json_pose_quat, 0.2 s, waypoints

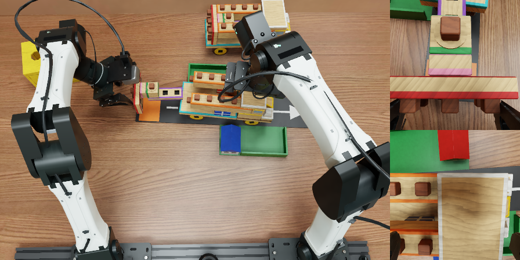R 389 -109 186, 25 0 -97, -14 -99 -4, 93. L 419 202 123, 0 -61 -79, -100 0 0, 77. Camera 18 44 908, 34 -2 -94, -3 -100 1
{"right": {"position": [0.389, -0.109, 0.186], "rotation": [0.009, -0.989, 0.072, -0.125], "gripper": 0.093}, "left": {"position": [0.419, 0.202, 0.123], "rotation": [0.228, 0.669, -0.669, 0.228], "gripper": 0.077}}

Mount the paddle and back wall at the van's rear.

{"right": {"position": [0.387, -0.112, 0.185], "rotation": [-0.006, -0.990, 0.067, -0.128]}, "left": {"position": [0.418, 0.205, 0.124], "rotation": [0.227, 0.672, -0.669, 0.224], "gripper": 0.063}}
